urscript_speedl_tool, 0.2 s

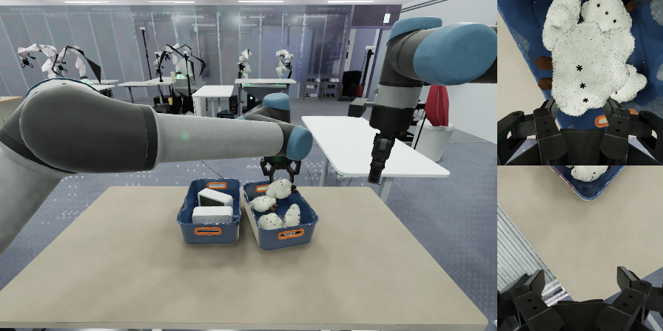R 296 251 476, 0 100 0, 52 0 85, 85. L 117 407 711, 13 98 14, -99 11 13, 54. Camera 558, 0 44 90, 100 0 0

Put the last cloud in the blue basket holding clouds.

speedl(in_tool([0.000, 0.000, 0.000, 0.00, 0.00, 0.00]), a=5) # right
rq_move(1) # right
speedl(in_tool([0.001, -0.004, 0.003, 0.00, 0.00, 0.00]), a=5) # left
rq_move(1) # left
